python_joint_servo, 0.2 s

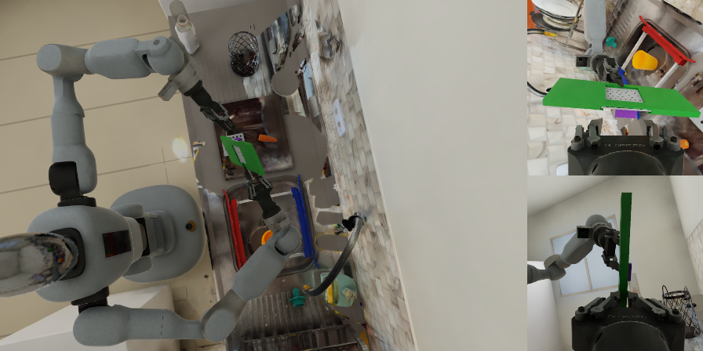R joints 10 76 -64 51 97 4 -74, 520 170 263, -29 94 19, 92 33 -22, 12. L joints 85 5 -66 -99 -29 -29 62, 495 280 330, 45 -68 -57, -48 36 -80, 58. Camera 537 16 1456, 3 9 -100, 98 -19 1
right.servo_j([0.175, 1.331, -1.109, 0.891, 1.696, 0.070, -1.293])
right.gripper.move(0.012)
left.servo_j([1.486, 0.083, -1.148, -1.724, -0.499, -0.502, 1.089])
left.gripper.move(0.058)

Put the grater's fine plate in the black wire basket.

right.servo_j([0.150, 1.337, -1.101, 0.883, 1.748, 0.008, -1.309])
right.gripper.move(0.000)
